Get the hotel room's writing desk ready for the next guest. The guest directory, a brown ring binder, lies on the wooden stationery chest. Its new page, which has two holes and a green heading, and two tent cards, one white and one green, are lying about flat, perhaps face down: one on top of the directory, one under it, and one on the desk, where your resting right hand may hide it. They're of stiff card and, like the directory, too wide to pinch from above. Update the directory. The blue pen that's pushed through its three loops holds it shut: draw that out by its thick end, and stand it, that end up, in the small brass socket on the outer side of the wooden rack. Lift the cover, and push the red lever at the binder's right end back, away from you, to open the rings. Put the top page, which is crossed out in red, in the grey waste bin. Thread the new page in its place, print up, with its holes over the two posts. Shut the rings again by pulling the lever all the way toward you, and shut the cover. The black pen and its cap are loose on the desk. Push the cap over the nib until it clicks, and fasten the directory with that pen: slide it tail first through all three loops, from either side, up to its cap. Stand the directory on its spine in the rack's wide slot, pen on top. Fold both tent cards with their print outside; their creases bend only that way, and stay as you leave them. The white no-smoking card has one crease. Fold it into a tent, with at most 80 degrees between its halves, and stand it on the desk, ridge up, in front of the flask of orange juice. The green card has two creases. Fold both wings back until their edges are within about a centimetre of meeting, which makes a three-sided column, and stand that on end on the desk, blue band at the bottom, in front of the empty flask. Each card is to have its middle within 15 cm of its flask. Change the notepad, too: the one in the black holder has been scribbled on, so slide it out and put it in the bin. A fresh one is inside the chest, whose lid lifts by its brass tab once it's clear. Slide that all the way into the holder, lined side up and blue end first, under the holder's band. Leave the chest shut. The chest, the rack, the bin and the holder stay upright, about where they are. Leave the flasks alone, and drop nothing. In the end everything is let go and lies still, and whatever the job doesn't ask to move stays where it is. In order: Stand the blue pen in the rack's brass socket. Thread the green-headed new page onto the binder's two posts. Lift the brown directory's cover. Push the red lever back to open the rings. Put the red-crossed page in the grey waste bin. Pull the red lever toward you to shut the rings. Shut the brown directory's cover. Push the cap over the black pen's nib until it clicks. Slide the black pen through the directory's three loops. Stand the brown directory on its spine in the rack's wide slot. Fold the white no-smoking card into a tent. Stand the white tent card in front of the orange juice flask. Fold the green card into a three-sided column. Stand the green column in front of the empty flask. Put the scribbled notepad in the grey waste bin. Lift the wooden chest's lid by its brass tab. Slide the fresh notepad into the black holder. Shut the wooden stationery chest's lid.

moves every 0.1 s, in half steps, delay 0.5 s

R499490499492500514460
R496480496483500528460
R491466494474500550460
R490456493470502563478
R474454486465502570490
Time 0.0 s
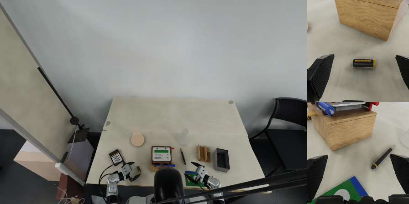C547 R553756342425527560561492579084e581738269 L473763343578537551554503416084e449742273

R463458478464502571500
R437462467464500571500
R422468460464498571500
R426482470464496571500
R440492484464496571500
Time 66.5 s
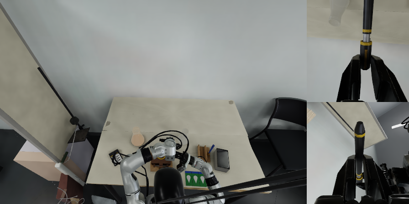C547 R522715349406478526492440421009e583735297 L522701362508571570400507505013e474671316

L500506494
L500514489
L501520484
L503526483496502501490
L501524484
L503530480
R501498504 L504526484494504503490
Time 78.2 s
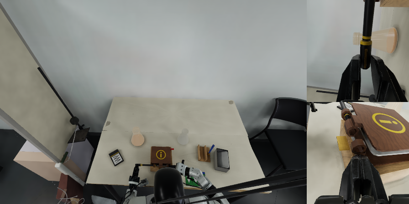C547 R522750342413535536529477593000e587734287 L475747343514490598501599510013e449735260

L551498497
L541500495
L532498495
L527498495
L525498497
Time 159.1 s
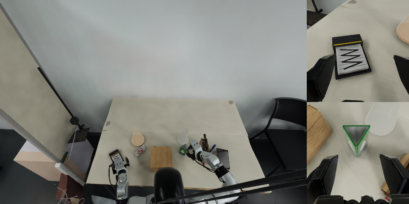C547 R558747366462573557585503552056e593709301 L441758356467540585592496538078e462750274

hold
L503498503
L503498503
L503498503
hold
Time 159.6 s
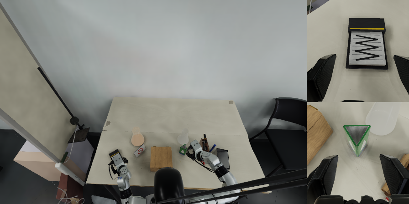C547 R558747366462573557585503553056e593709301 L436764355453558566582501558078e466752287

hold
hold
hold
L495510514
L489524528503500497500
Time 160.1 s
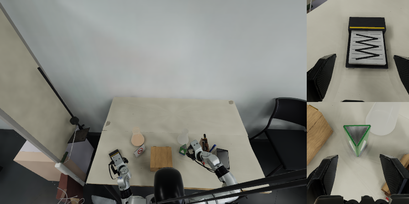C547 R558747366462573557585503553056e593709301 L436765355453559566582500558078e467752287

L485534533
L483534528
L486522517
L492510506
L496502501
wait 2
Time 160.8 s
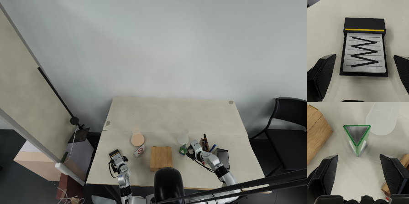C547 R558747366462573557585503553056e593709301 L435768359454559567581498558078e466752288

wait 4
R490496502518500498482 L500500500500500500469
R480490503537498497482 L500500500500500500469
R465474507564494495490 L500500500500500500482
R454456516585492493500 L500500500500500500491
R445446516595488492500 L503500494500500500491
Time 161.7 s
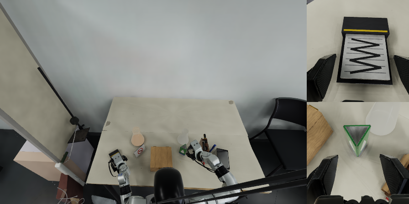C547 R558747366462573557585503553056e593709301 L433770361454559566581499558078e465752289

R441440515597484489500 L507500490500500500491
R444446509595478483500 L514500480
R443458501587472476500 L521500473
R442466496582466468500 L522500469
R441474492575460464500 L525498469
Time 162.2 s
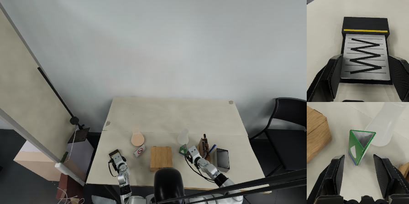C547 R554747366463552577584483552039e594713294 L433770361453559566581499558058e465752289

R439476491569452461500 L520482477
R438482487560446458500 L514466483
R439488485550440454500 L528448497506524497490
R439492485543436453500 L544440507511544494490
R442494485536434451500 L561446520515566493490
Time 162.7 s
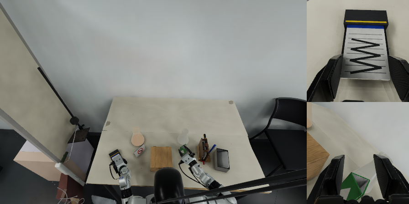C547 R543736368452501588571442540039e591725292 L436770356453558566581499558058e467753286

R446498484529434450500 L568460527517574488490
R459506485519446457500 L570466529517576488490
R470512485512458467500 L574466533520578486490
R484516487504476482500 L575466532518578487490
R493512490500488492500 L572462529517576488490
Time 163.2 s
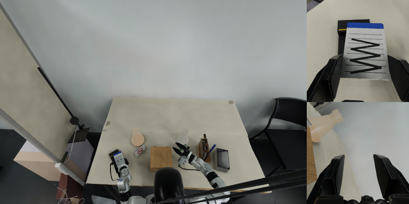C547 R530729368419488557532409527039e587726303 L442760356465555576590496544058e464752284

R497508494 L572456526513576496490
R493502496 L575450523511576500490
R494502497 L582446516507576507490
R491500497 L588446510502574513490
R494498497 L593442507496572518490
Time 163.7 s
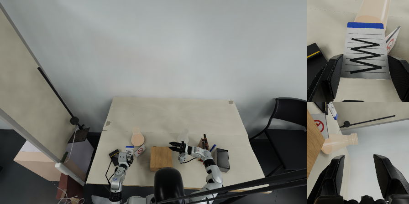C547 R523728366404504528501402519039e580721316 L458752362519545587598487485058e450743281

L593444505493572521490
L593456505486568528490
L592468506481562537490
L591482510474552547490
L588494513467544554490
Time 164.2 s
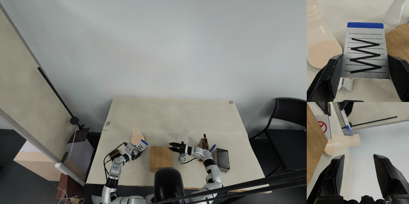C547 R523729366404505527500402519039e580721316 L478739367564542564573495431058e442730294

L562504513469530548490
L540506514476518541490
L511504511488504521490
L503498508496500507490
L494492506
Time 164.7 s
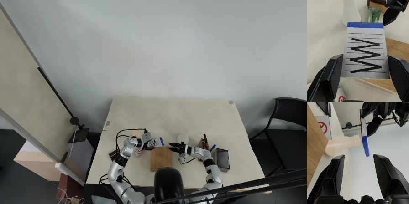C547 R523729366404505526500402519039e580721316 L502726368574564522527501404058e450712318

L501488504
L501488504
L501488504
L503488503
L504490501
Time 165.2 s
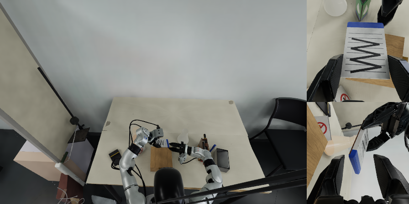C547 R523728366404505526500402519039e580721316 L509727369559581504515494401058e465701327

L503492503
L501496501
hold
hold
hold
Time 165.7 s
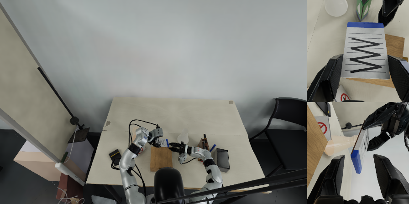C547 R523728366404505526500402519039e580721316 L509727370560580505516494402058e465701327

hold
hold
R489500506504504516487
R476498513510508530487
R469500517515512539493
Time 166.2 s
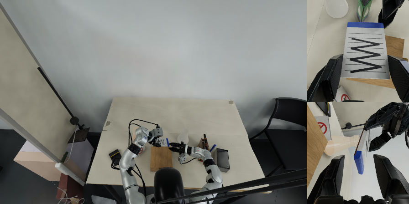C547 R523728366404505526500402519039e580722316 L509726370560580505516494402058e465701327

R475500520515514539500
R486502514510510524500
R497506509506506508500
R504506504
R501506501
R501506499
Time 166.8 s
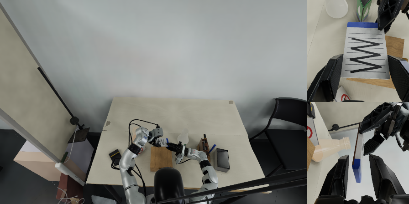C547 R517727367406485529520403514026e576727316 L509726370560580505516494401058e465701327

R500506500
R500504500
hold
hold
hold
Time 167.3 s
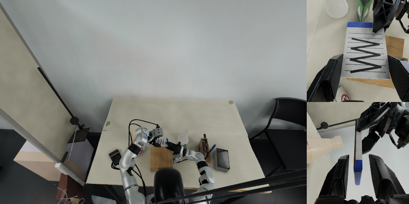C547 R516727369408477532527404510026e573730317 L509726370560580505516494401058e465701327

R499500499500500500474
R500500500500500500474
R500498500500500500488
R499502499499500499493
R499502499499500499493
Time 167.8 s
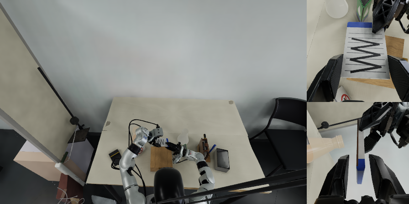C547 R517728369408477532527404510026e573730317 L509726370560580505516494401058e465701327

R499500499500500500493
hold
hold
hold
hold
